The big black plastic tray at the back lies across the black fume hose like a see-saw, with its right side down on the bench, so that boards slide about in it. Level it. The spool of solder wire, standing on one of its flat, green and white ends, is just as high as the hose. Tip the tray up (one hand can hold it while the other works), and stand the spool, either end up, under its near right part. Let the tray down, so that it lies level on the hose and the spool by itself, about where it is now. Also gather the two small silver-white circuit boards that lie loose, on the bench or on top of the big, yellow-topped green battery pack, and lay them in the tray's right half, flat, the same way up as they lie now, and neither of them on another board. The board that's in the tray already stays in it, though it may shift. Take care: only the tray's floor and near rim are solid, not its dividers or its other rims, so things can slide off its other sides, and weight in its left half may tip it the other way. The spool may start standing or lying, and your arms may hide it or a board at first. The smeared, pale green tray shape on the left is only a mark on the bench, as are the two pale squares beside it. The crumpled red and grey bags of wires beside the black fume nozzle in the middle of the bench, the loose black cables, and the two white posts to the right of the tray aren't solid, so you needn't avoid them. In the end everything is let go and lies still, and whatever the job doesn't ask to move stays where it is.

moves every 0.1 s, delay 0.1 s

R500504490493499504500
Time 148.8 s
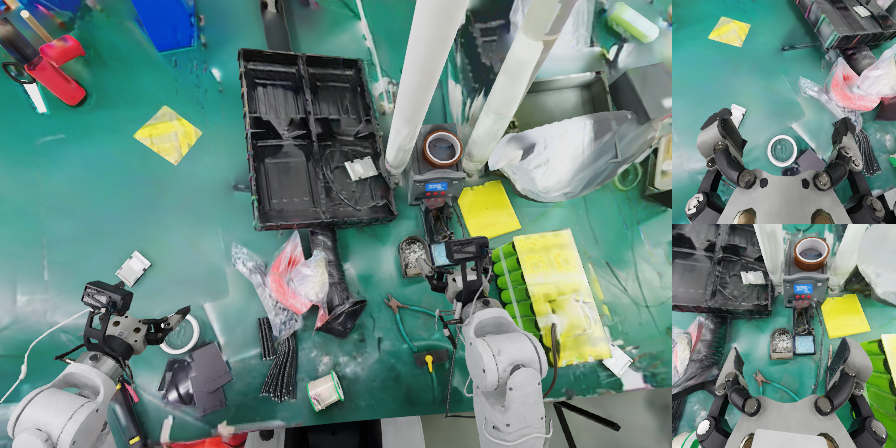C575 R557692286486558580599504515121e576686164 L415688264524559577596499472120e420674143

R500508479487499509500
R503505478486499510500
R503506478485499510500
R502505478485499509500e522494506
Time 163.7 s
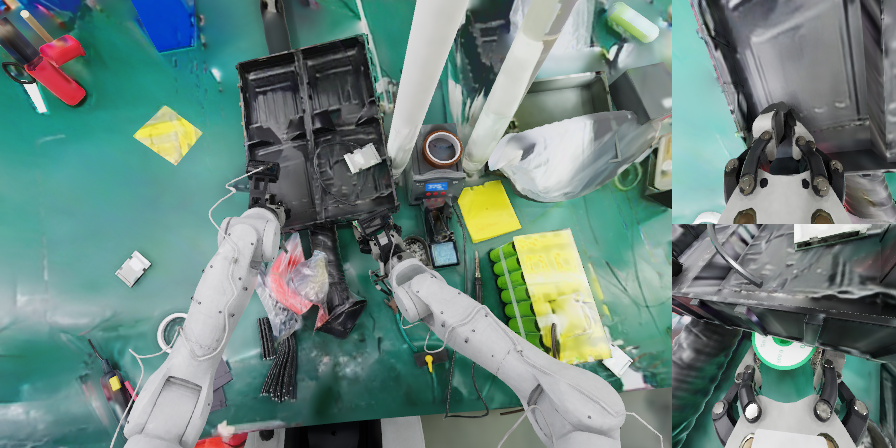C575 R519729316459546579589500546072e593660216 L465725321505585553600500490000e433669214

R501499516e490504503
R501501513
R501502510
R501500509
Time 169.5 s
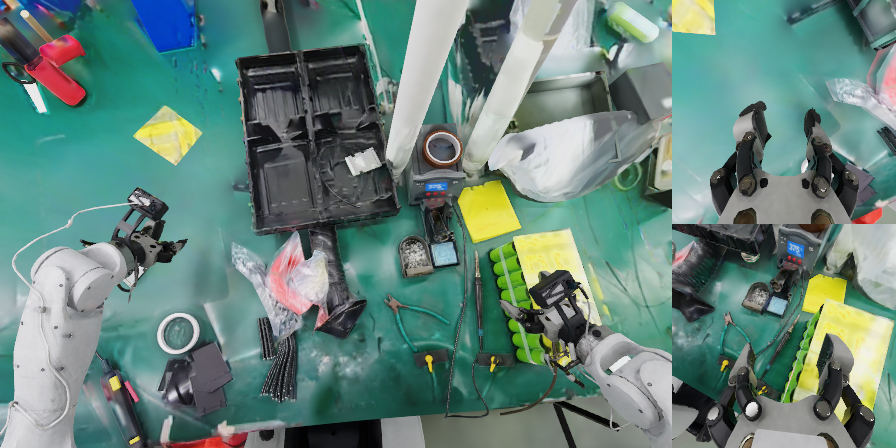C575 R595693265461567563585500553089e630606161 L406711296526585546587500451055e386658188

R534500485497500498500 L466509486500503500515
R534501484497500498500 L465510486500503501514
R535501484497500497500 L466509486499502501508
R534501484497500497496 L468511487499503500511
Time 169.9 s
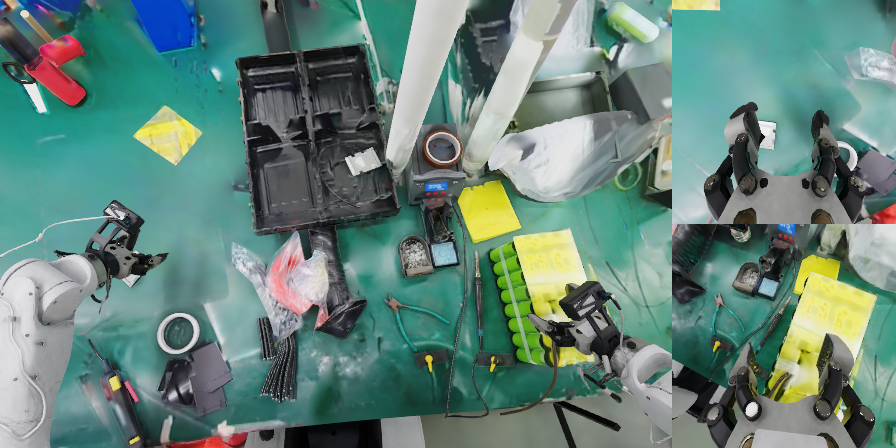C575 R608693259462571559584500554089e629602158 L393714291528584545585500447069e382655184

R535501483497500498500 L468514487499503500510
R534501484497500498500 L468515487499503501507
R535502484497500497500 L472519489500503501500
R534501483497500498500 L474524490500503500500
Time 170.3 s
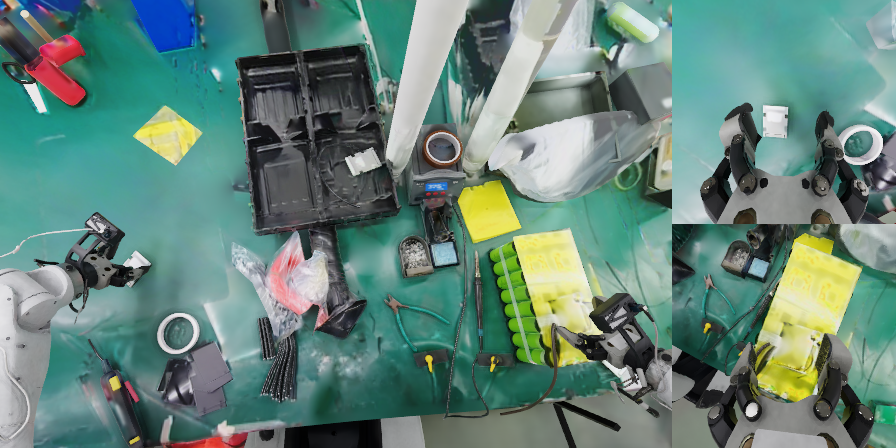C575 R621693253463574556583500555086e628599156 L382720286530584544582501442079e380652183

R534501484497500498500 L477525489499503499500e496493507
R534501484497500497500 L485517493e494490506
R534501484497500497500 L489509495
R534501484497500498500 L495505498
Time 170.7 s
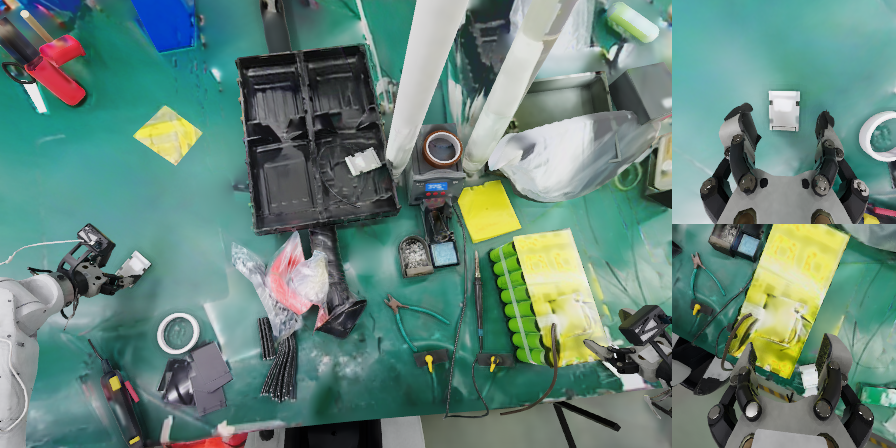C575 R634694246465578552582500557086e628598156 L375727283532584543580500441079e379650185

R534502484497500498494 L498503499
R533503483497500498494e501498508 L500501499e494490502
R530503485497500498500e501498509 Le492488502
R530510484496499498500 L497500498
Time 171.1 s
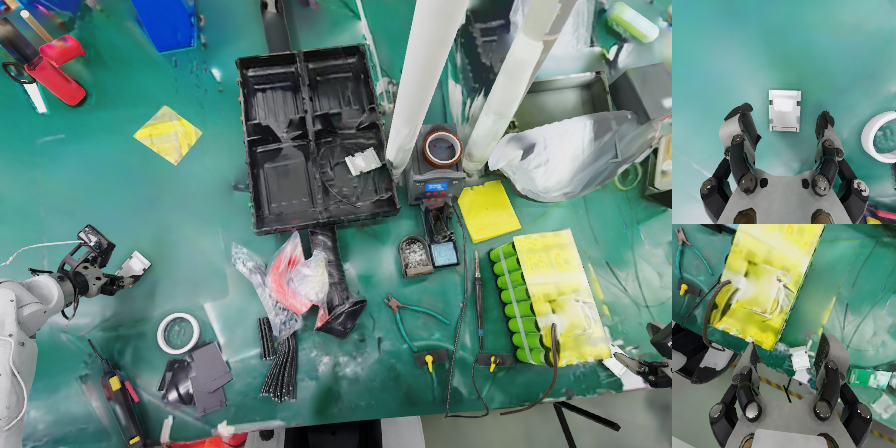C575 R647694240467581548582500557081e628599158 L375728283532584543580499441079e379649185

R529516485497499498500
R522514489
R515519491499499499500
R514527492499497499500 Le494489503
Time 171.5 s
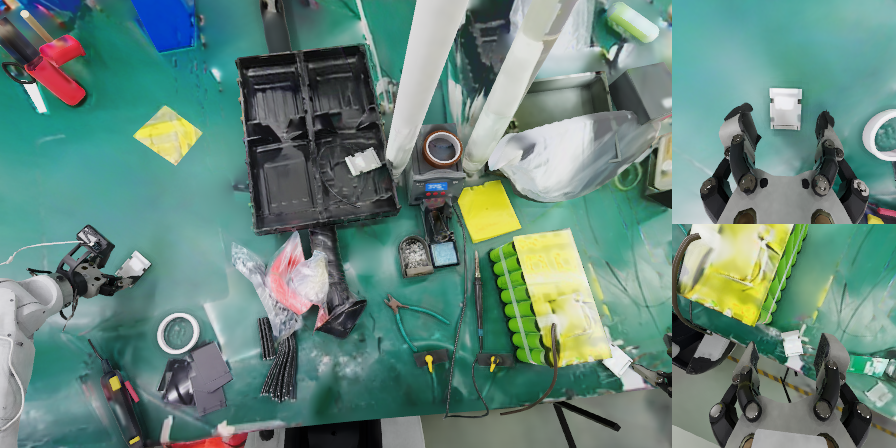C575 R656700235468583545581499559081e630603161 L375728283532584543580499440079e378647185

R512528492e505517517 Le494488503
R510528494499499500500e504518517 L498501499
R510532492498498500500
R508532493498498500500
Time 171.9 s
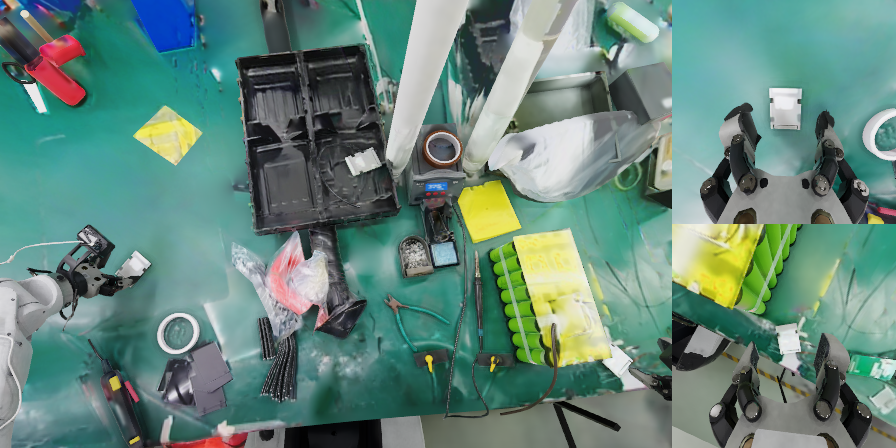C575 R661712233467584543579500562081e631611167 L375728283532585542580499440079e376645186

R507527494
R506521496499499499500 Le495490503
R504512497 Le495490503
R503510498 L498500499
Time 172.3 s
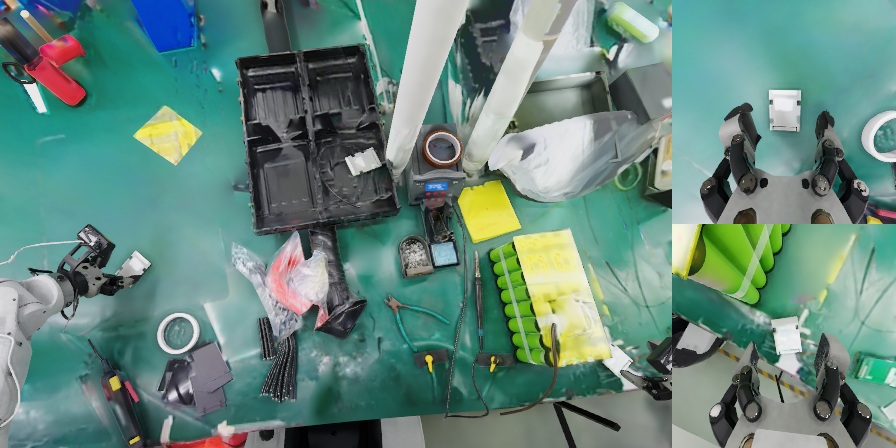C575 R663721231467585541578500563081e632619170 L375728283532585542580500440079e376644186

R503511498500499500500
R502512498
R502509498
R502507498
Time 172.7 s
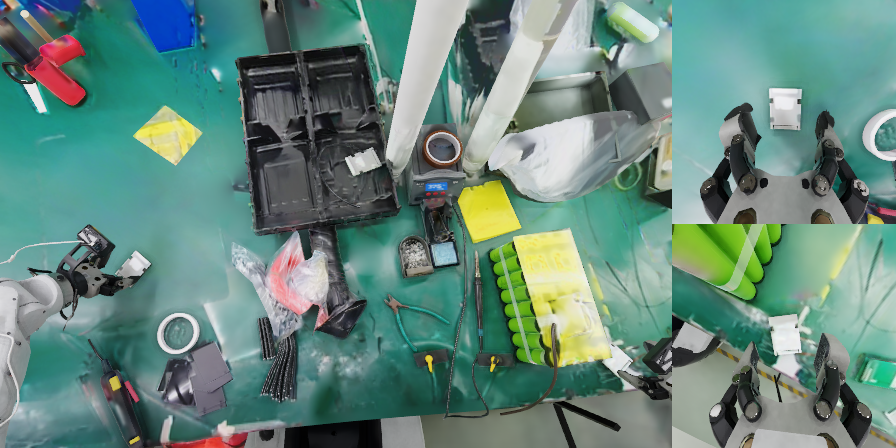C575 R664724230466585541577500564081e631622172 L375728283532585542580499440079e375643187

R502506498
R501506499 Le497492502
R501507498500499500500 Le497492503
R501506498 L499501498
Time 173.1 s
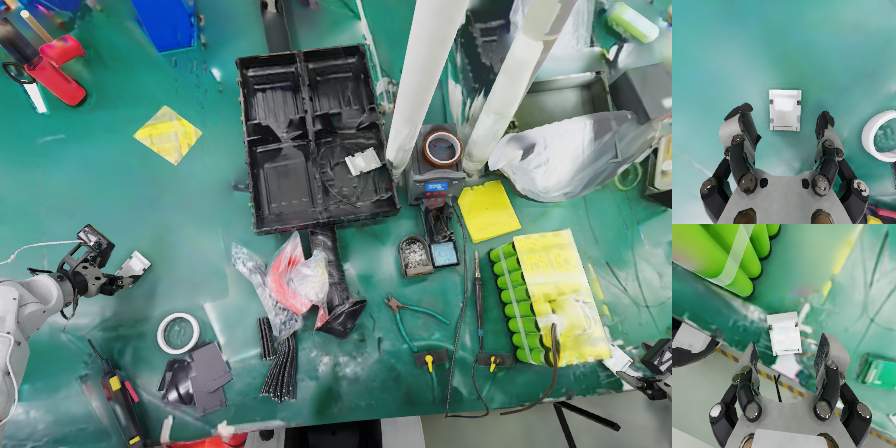C575 R665727230466585541577500564081e631625173 L375728283532585543580500440079e375642187

R501504499
hold
hold
hold
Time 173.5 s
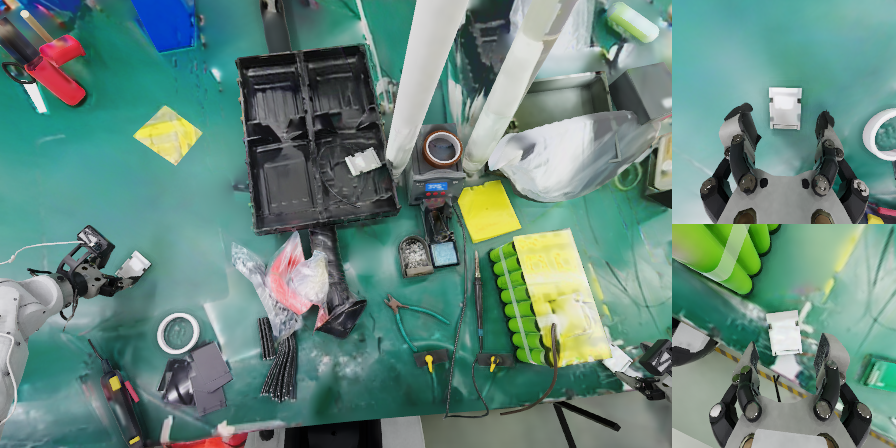C575 R665728230466585541577500564081e631626174 L375728283532585542580499440079e375641187

hold
hold
hold
R498508500499499500500 L500508502
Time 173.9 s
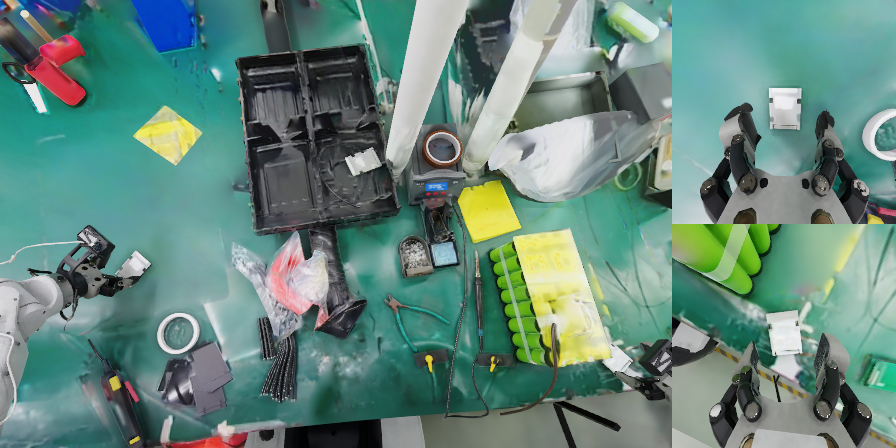C575 R665728230466585541577500564081e631627174 L375728283532585543580499440079e375641187

R496515501 L501515503
R495514503500499500500 L502516501
R498511501 L501513501
R500509500 L500511500
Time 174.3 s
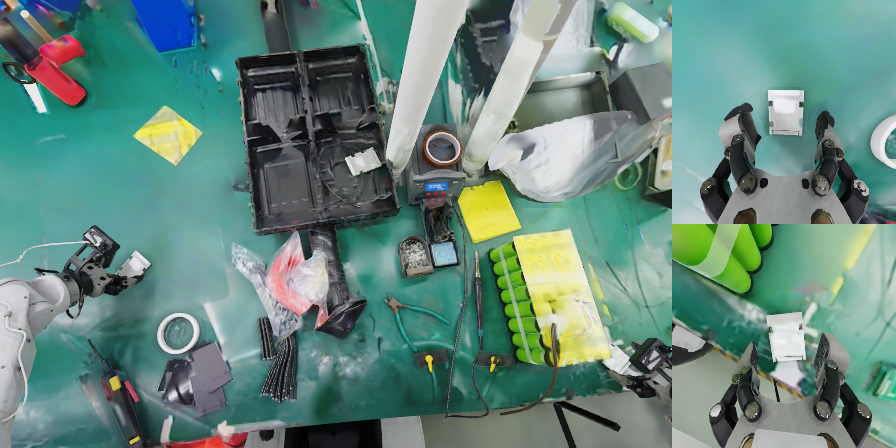C575 R664733230466585540576500565081e630630175 L375733284532584543580500440079e377644189

R500509500 L501510500
R500506500 L501507499
R500504500 L501506499e500497505
R501504500 L500507499e500497506
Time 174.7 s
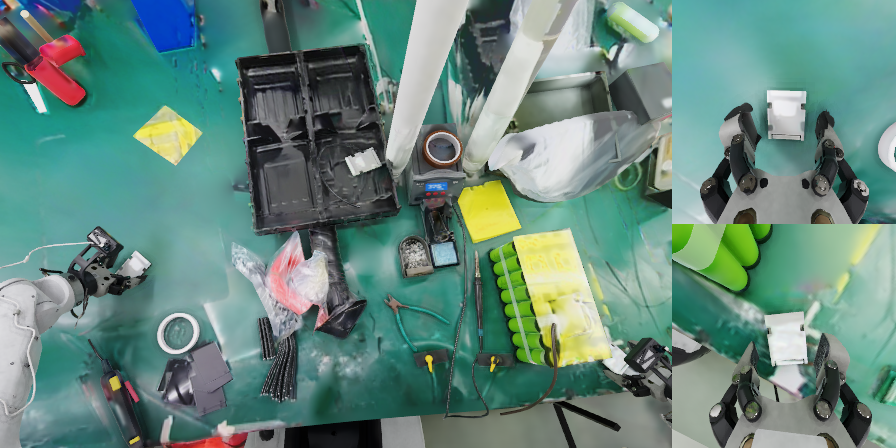C575 R664736230466585540576500565081e629633177 L376736284533584543580499440079e378645191

R500505500 L497507499
R500505501 L498507500
R500504501 L501506499
R500502501501500501460 L501504499499501500460
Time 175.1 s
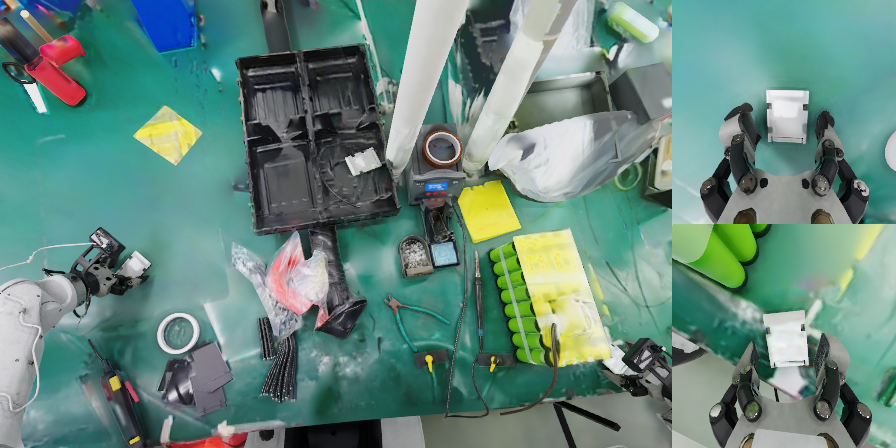C575 R664738230466585540576500565081e628635177 L375738284532584543580500440079e378645192

R500500501501500501460 L500502499500501500460
R500500500500500500460 L501501500500500500460
R499500500499500500460 L501502498499500500460
R499500500499500500460 L500502498499500500460
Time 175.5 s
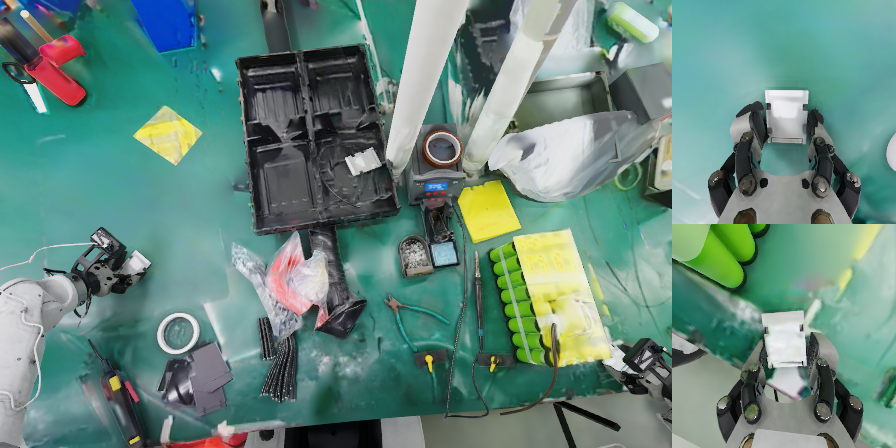C575 R664738230465585540576500565057e628636178 L375738284532584543580500440055e379646193

R499500500500499500460 L500502498500501500460
L500502499
L500502499
L500502499
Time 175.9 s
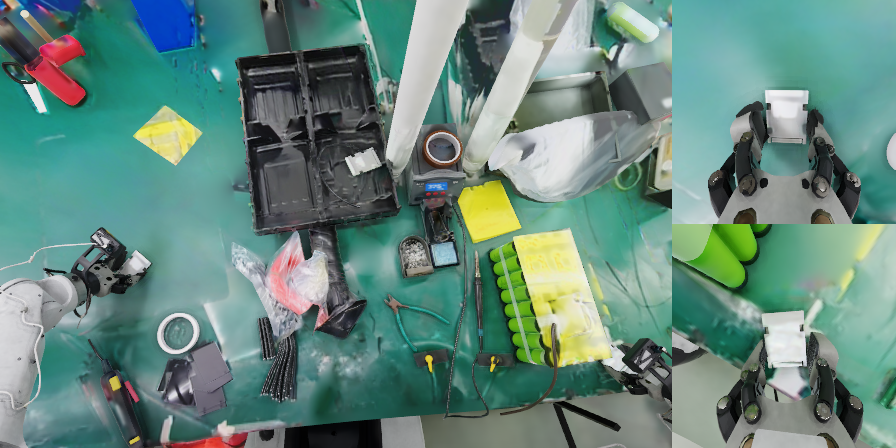C575 R664738230465585540575500566056e629634177 L375738284533584543580500439055e378644192

L500502499
L500502499
L500501499
L500502499
L500502499
R501476500500502500490 L507480500499497501490
R501452499501503501490 L514458502499495501490
R504438499502503501490 L524445507501497500490
R502440499501503501490 L530447508501497500490
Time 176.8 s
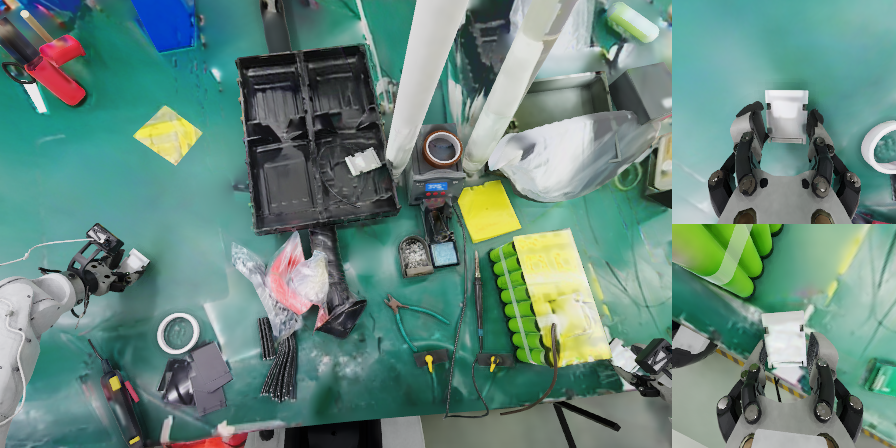C575 R664723230465584542577501563056e631622172 L380726285529585543584499445055e374639188

R497445503502503501490 L534453509501496500490
R495449506502503500490 L533457509502496500490
R487459508502503500490 L534465509502496500490
R483464512502504501490 L534471510501496500490
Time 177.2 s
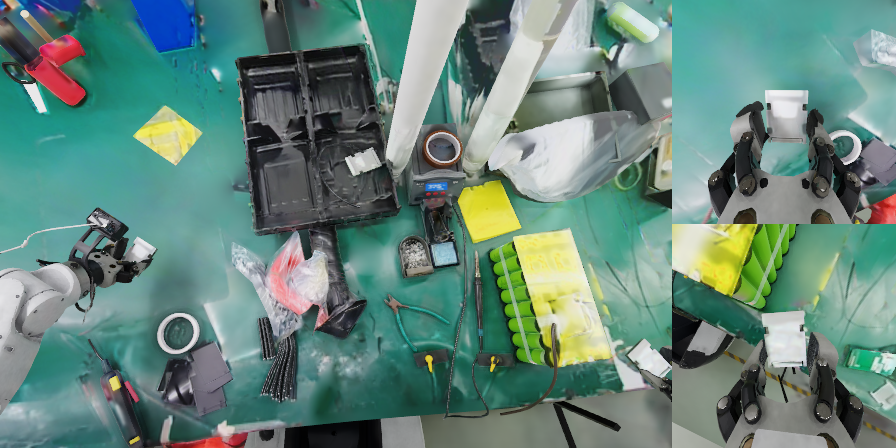C575 R661704231467583545581500559056e630605165 L392710288525585546588500452055e371632185

R477473513502503501490e492466498 L536480511501496500490
R476477516502503500490e492467502 L536486512502496499490
R473485513499502501490 L537491511501496499490e509520508
R473487516500502501490 L537493511501496500490e512523510
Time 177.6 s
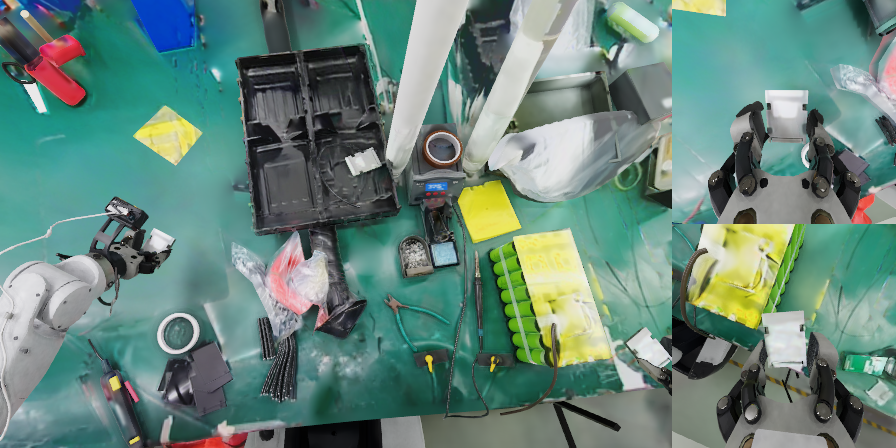C575 R651695238468581548584500555056e628594163 L406705291522586547591500458055e372635187

R473491520501502500490 L539493512502496499490
R473494522501502500490 L537494511502495499490
R472496523 L537494511501495499490
R473497524500501500490 L538494511501496499490
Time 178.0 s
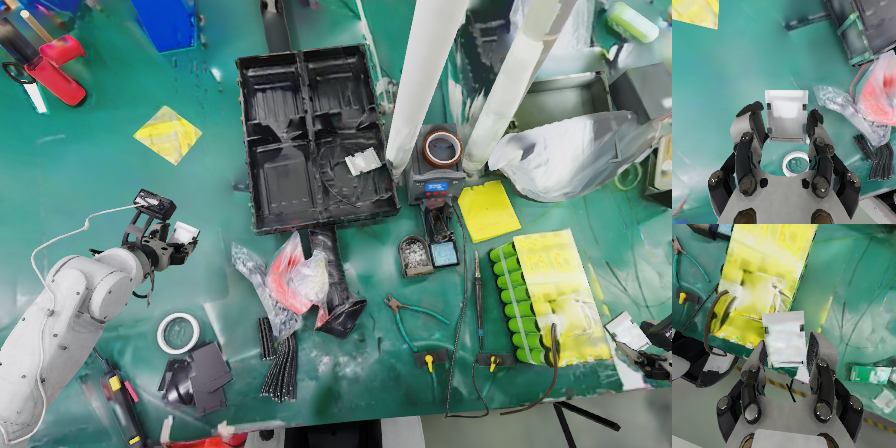C575 R640693246469581550585500552056e627591164 L420704295518585549594500466055e378644193

R473497524500502500490e499496508 L537494512501496500490
R471498524501502501490e500498508 L537494511501496500490
R472499523 L537494511501496499490
R472499524500501500490 L537494511501495499490
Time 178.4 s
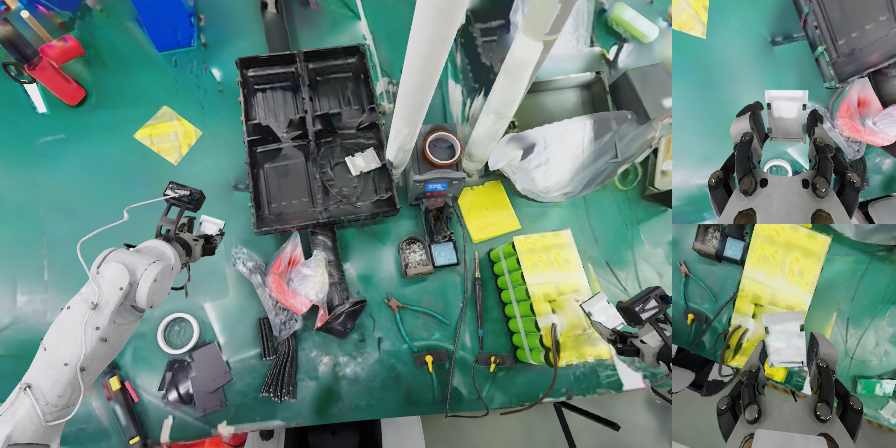C575 R630692256471581552587500549056e627591166 L435703299515585550596500472055e385650200

R471498525500502500490 L536495511501495500490e525516519
R470498524501502501490 L536496511501496500490e526514519
R471498524 L536497512501495499490
R471498524500501501490 L535497513501495500490
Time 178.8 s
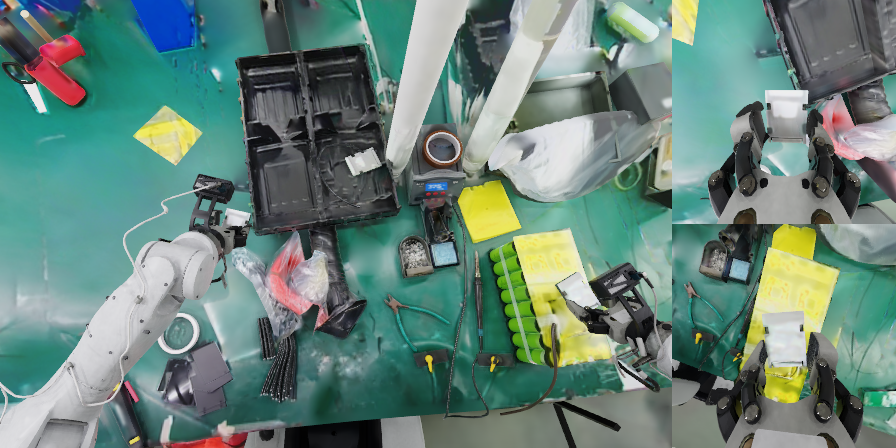C575 R619692265473581553589499546056e629596168 L449702303511585551598500480055e395655209

R471497525501502501490 L535498513501495500490
R471498525 L535499513501495500490
R471499525501501501490 L534500513501495500490
R471498526501502501490 L534499513501495500490
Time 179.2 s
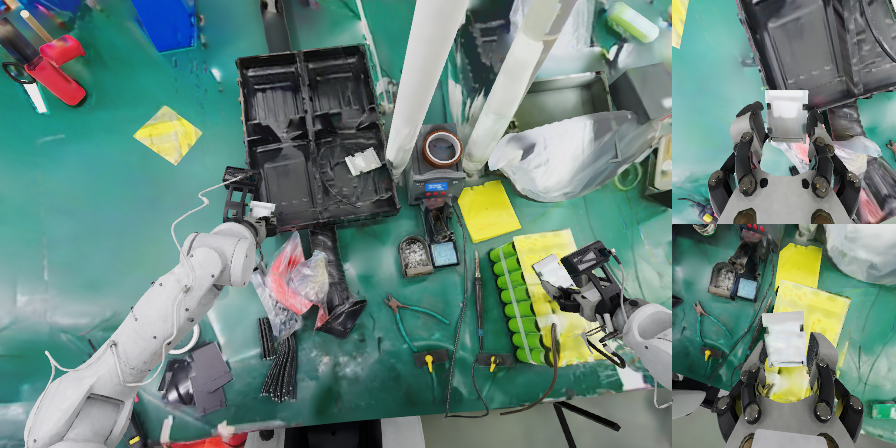C575 R608692275475580554590499543056e631607171 L463702308507585552599500488055e407657217

R470497525 L534500513501495500490
R470496525501502501490 L534500514501495500490
R470495526502502501490 L534500514500495500490
R469494527502502502490 L534499514500495500490
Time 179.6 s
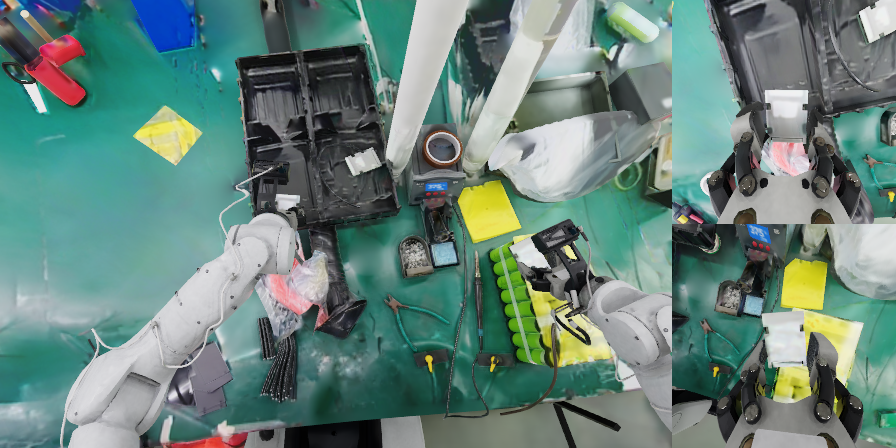C575 R597693284477581554591499541056e630626176 L477703313503585552600500495055e421657224

R470494528502502502490 L533499514501495500490
R472495528502502502490 L533500514501495500490
R472496527 L533501513501495500490
R472496526501502501490 L533500513501495500490
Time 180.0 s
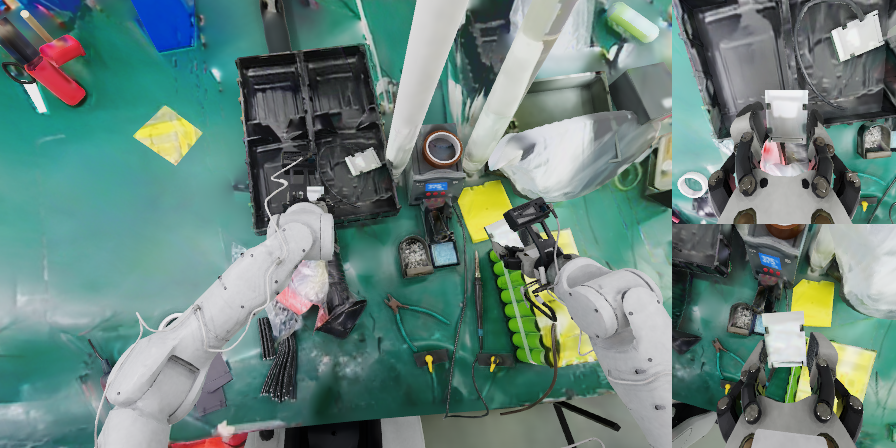C575 R585692294477580556593500538056e624643185 L491704318499585553600499503055e436655228

R472496526 L528506513501494500490e547495500
R472496526501502500490 L525511513501494501490e548494497
R476497524 L520521507499495499490
R478497520501501501490 L512520506499496500490
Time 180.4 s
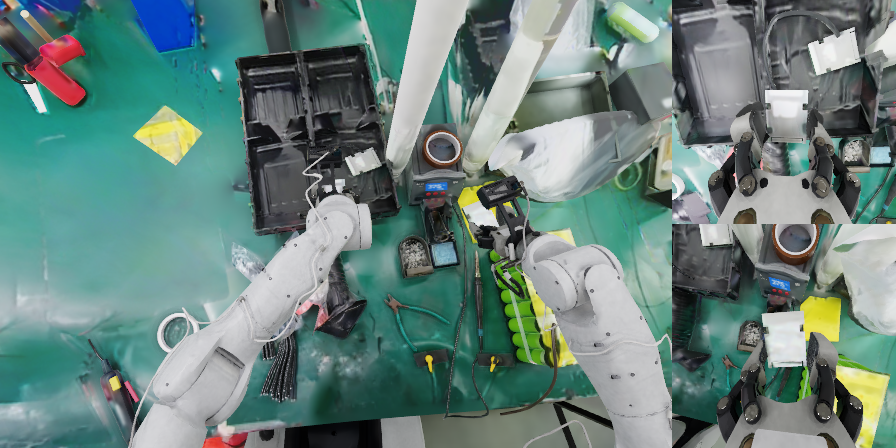C575 R574691304479579557594499535056e617651195 L502709322495584553600499510055e453652229

R484498516 L506518506499496500490
R492498508500501500490 L504509504
R494498507 L502504502
R493499508500501500490 L501502503501499500490
